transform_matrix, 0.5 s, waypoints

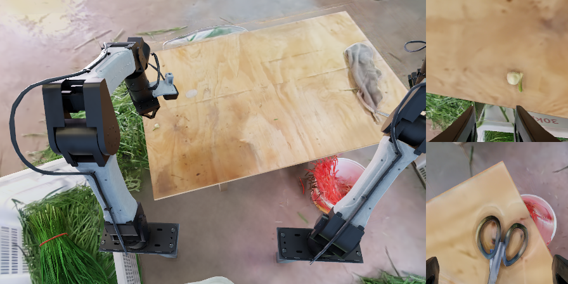R 396 -568 573, -8 -33 -94, -98 18 1, 88. L 369 253 559, 4 3 -100, -88 -48 -5, 31. Camera -87 3 1220, 47 6 -88, 4 -100 -4
right matrix: -0.169 -0.983 -0.076 0.396 -0.927 0.185 -0.328 -0.568 0.336 0.015 -0.942 0.573; gripper: 0.088
left matrix: 0.479 -0.877 0.041 0.369 -0.878 -0.478 0.034 0.253 -0.010 -0.052 -0.999 0.559; gripper: 0.031

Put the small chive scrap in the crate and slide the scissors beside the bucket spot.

right matrix: -0.169 -0.983 -0.075 0.396 -0.927 0.185 -0.327 -0.568 0.335 0.015 -0.942 0.573; gripper: 0.087
left matrix: 0.488 -0.873 -0.021 0.355 -0.873 -0.488 0.005 0.248 -0.015 0.016 -1.000 0.558; gripper: 0.032
